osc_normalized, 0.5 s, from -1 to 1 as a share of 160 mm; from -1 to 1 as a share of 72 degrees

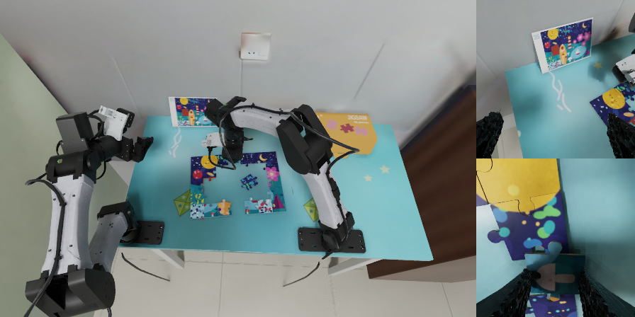R 283 4 13, 0 -1 -100, 100 -5 0, 44. L 231 282 198, 76 -33 -57, -39 -92 1, 94. Camera -195 -25 826, 50 1 -87, 4 -100 1

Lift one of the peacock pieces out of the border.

[-0.010, 0.033, 0.329, 0.050, -0.047, -0.155, 0.33, 0.000, 0.000, 0.000, 0.000, 0.000, 0.000, -1.00]
